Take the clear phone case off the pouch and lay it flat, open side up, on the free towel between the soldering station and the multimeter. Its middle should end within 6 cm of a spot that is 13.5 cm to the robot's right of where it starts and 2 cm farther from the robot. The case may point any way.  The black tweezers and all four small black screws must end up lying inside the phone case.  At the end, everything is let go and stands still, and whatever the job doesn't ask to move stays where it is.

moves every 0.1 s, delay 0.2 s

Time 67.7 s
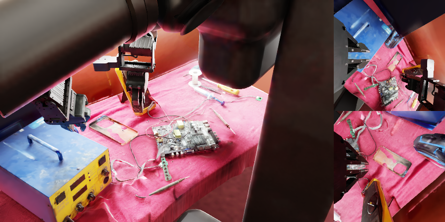C535 R473652464498600503504498600012e539565487 L441622405498586550600500504019e436542302

R503504503501481501500
R505504505502481500500
R506503506502481500500e495481511
R506504506502481500500e495480512
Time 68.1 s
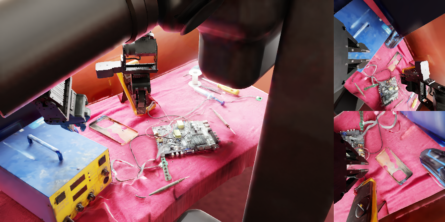C535 R475654465496600503477497597012e537561489 L441622405498586550600500504019e436542302

R505504508502481501500
R505504506502481501500
R505505506502481500500
R504506505501481500500
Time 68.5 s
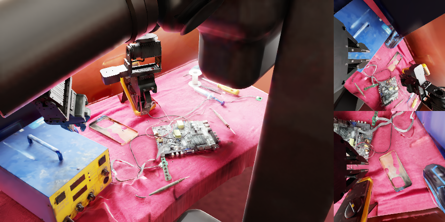C535 R476656467495600503454495589012e535555492 L441622405498586550600500504019e436542302

R504505505501481500500
R504508505502489500500
R503509505501496500500
R501509502
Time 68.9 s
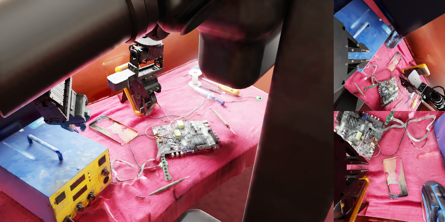C535 R478659468494600503433494574012e534550494 L441622405498586550600500504019e436542302

R501508501
R501507500
R501507500
R501506500
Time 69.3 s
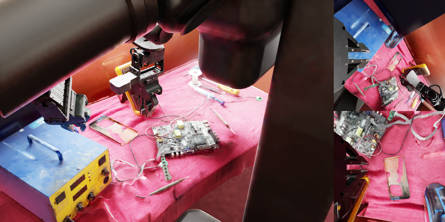C535 R478662470494600503432493573012e534550494 L441622405498586550600500504019e436542302

R501506500
R501505499500499500500
R501503499
R501501498
